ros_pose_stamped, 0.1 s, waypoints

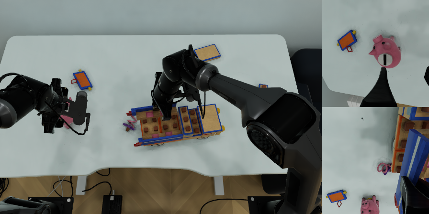R 306 12 159, -4 26 -96, -99 -16 0, 6. L 280 286 188, 25 6 -97, -97 8 -24, 58. Camera -3 6 854, 40 -1 -92, 0 -100 1
right_pose: {position: {x: 0.3055, y: 0.0123, z: 0.1590}, orientation: {x: -0.756, y: 0.641, z: 0.099, w: 0.087}}
right_gripper: {position: 0.0059}
left_pose: {position: {x: 0.2798, y: 0.2858, z: 0.1882}, orientation: {x: -0.677, y: 0.725, z: -0.061, w: 0.112}}
left_gripper: {position: 0.0584}

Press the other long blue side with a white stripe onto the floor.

right_pose: {position: {x: 0.3071, y: 0.0095, z: 0.1406}, orientation: {x: -0.760, y: 0.637, z: 0.096, w: 0.085}}
right_gripper: {position: 0.0000}
left_pose: {position: {x: 0.2799, y: 0.2860, z: 0.1881}, orientation: {x: -0.678, y: 0.724, z: -0.061, w: 0.114}}
left_gripper: {position: 0.0585}
